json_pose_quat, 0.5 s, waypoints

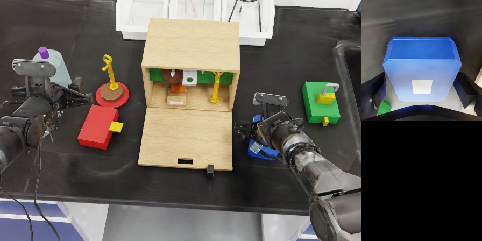R 526 -205 23, 50 -9 -86, 17 99 0, 88. L 528 286 201, 91 -3 -42, 4 100 1, 55. Camera 17 -17 816, 56 4 -82, 7 -100 0
{"right": {"position": [0.526, -0.205, 0.023], "rotation": [0.263, 0.082, 0.961, -0.023], "gripper": 0.088}, "left": {"position": [0.528, 0.286, 0.201], "rotation": [0.537, 0.021, 0.844, -0.007], "gripper": 0.055}}

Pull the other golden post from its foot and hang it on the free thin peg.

{"right": {"position": [0.525, -0.205, 0.022], "rotation": [0.262, 0.082, 0.961, -0.023]}, "left": {"position": [0.591, 0.244, 0.165], "rotation": [0.440, 0.045, 0.897, -0.024], "gripper": 0.045}}
